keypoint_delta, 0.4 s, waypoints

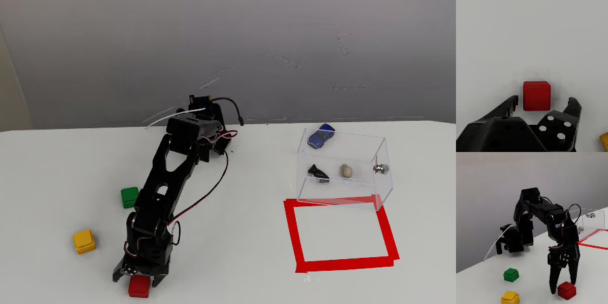R -96 705 264, -6 98 -17, -100 -5 6, 55. Camera 730, 5 79 61, 100 -6 0

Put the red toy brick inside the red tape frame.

R497509498464498502534501498
